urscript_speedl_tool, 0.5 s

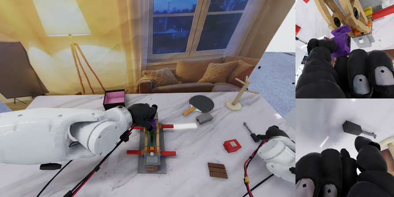R 544 563 311, -4 86 51, -100 0 -7, 25, tips -55 -113 190, -44 -146 200, -50 -116 104, -25 -109 113, -14 -106 107. L 11 418 302, 62 79 0, 2 -2 100, 14, tips -16 125 205, -5 135 201, -23 116 122, -2 109 119, 11 106 112. Camera 619, -1 69 72, 100 2 0

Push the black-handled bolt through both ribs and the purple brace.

speedl(in_tool([0.000, 0.000, 0.000, 0.00, 0.00, 0.00]), a=5) # right
rq_move(180) # right
set_thumb([0.000, 0.000, 0.000]) # right
set_index([0.000, 0.000, 0.000]) # right
set_middle([0.000, 0.000, 0.000]) # right
set_ring([0.000, 0.000, 0.000]) # right
set_little([0.000, 0.000, 0.000]) # right
speedl(in_tool([0.011, -0.001, 0.010, 0.00, 0.00, 0.00]), a=5) # left
rq_move(255) # left
set_thumb([0.000, 0.000, 0.000]) # left
set_index([0.000, 0.000, 0.000]) # left
set_middle([0.000, 0.000, 0.000]) # left
set_ring([0.000, 0.000, 0.000]) # left
set_little([0.000, 0.000, 0.000]) # left
